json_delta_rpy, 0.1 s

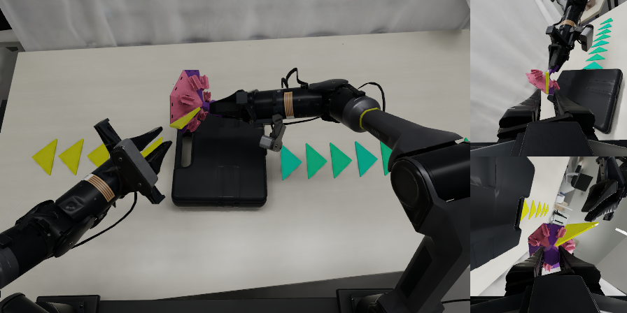R 377 -1 198, 12 94 -32, -37 35 86, 26. L 291 105 233, 79 -56 -26, -57 -49 -67, 23. Camera -4 2 762, 44 -5 -90, -3 -100 4

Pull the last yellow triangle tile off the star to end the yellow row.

{"right": {"grip": 0.00}, "left": {"position": {"x": 6.0, "y": -3.6, "z": -0.4}, "rotation": {"roll": -0.1, "pitch": 0.3, "yaw": 0.0}, "grip": 0.22}}
